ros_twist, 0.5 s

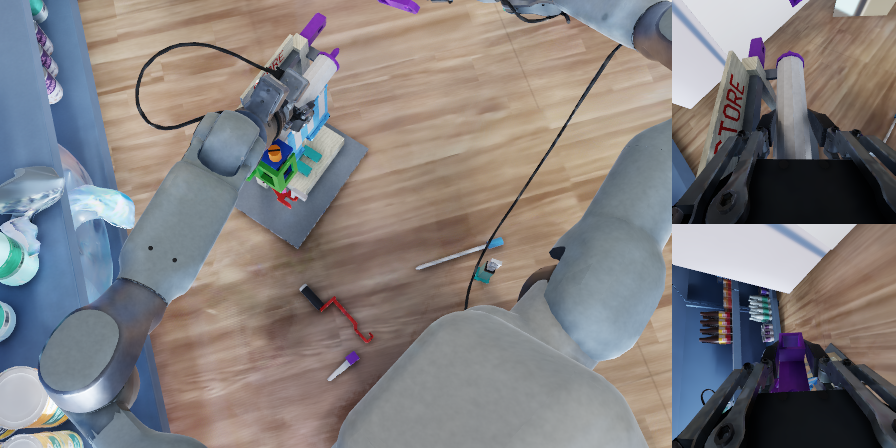R 562 -571 398, 79 38 -48, -32 -41 -85, 34. L 538 -306 365, 21 -66 -72, -98 -17 -14, 43. Camera 116 44 1433, 19 -20 -96, -72 -69 0

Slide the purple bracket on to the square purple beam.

right_twist: {linear: {x: 0.089, y: 0.084, z: -0.023}, angular: {x: 0.51, y: -0.41, z: -0.06}}
right_gripper: {position: 0.000}
left_twist: {linear: {x: 0.000, y: 0.000, z: 0.000}, angular: {x: 0.00, y: 0.00, z: 0.00}}
left_gripper: {position: 0.000}
